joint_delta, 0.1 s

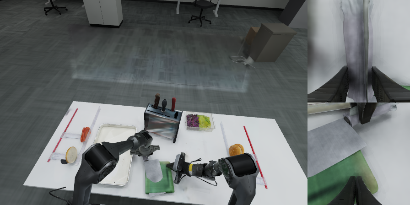R joints 15 110 -24 -61 -53 8, 241 -70 36, 25 79 -56, 95 -30 1, 0. L joints -37 113 -71 0 47 -54, 296 68 38, 6 0 -100, 26 -97 2, 27. Camera -57 24 897, 66 2 -75, 6 -100 3

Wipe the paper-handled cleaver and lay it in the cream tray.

R502501502497516505500 L523508481551480483473
